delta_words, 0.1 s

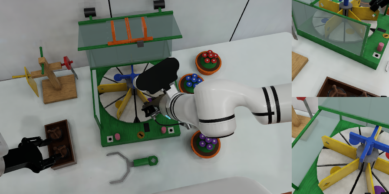R 15 692 308, -30 85 43, 82 0 57, 17. L -242 699 180, 53 74 41, 61 0 -79, 42. Camera 782, 0 90 43, 100 0 0

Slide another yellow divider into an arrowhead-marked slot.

R left 5 down 5 away 3 tipaway 0 open 1 L right 0 close 1
